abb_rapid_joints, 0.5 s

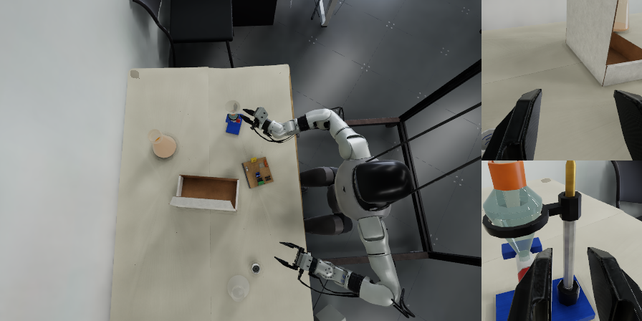R joints -23 -60 32 16 69 -15 -40, 359 -386 105, 80 -60 -9, -60 -80 0, 23. L joints 18 89 -18 -26 -68 -33 8, 285 180 142, 87 -49 -11, -49 -87 0, 49. Camera 417 89 1143, -2 -25 -97, -100 10 0
T_ROB_R: MoveAbsJ [-23.4,-60.4,31.7,15.9,68.7,-15.3,-40.4], vmax, fine, tool0;
T_ROB_R: g_MoveTo 23.4;
T_ROB_L: MoveAbsJ [18.1,89.0,-18.3,-25.8,-68.4,-33.1,7.7], vmax, fine, tool0;
T_ROB_L: g_MoveTo 49.3;

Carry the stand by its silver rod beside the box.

T_ROB_R: MoveAbsJ [-30.5,-56.4,32.2,29.7,68.6,-14.1,-31.7], vmax, fine, tool0;
T_ROB_L: g_MoveTo 49.6;
